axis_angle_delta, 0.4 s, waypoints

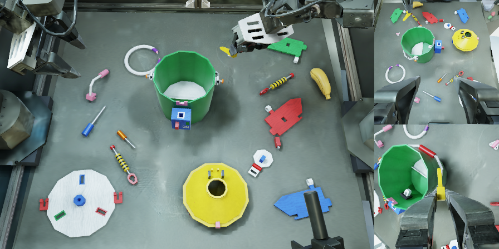R 135 -88 184, 16 55 -82, 48 -77 -42, 10. L 14 218 306, 0 -63 -77, -100 -1 0, 57. Camera -374 3 836, 44 2 -90, 3 -100 -1

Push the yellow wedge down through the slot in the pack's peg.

right position: -3.0 4.5 3.9; rotation: -0.24 0.89 -0.39 26.3; gripper: 0.0
left position: 0.0 0.0 0.0; rotation: 0.96 -0.20 -0.21 0.1; gripper: 5.8
